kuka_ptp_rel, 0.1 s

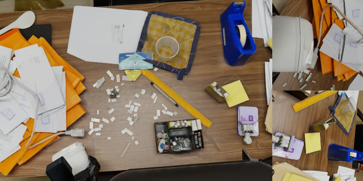R joints 73 -22 -16 -129 -19 10 8, 157 -326 103, 72 16 -68, 21 -98 0, 107. L joints 22 58 -68 -131 56 -25 82, 121 218 96, 50 26 -83, 45 -89 -1, 88. Camera 167 39 911, 21 -1 -98, -6 -100 0

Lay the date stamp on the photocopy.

R: PTP_REL {A1 -2.06, A2 1.14, A3 1.65, A4 2.39, A5 0.49, A6 -1.42, A7 -1.55}
R: GRIP(66.8)
L: PTP_REL {A1 -1.11, A2 -0.13, A3 0.70, A4 -0.33, A5 1.66, A6 1.32, A7 0.05}
L: GRIP(76.0)
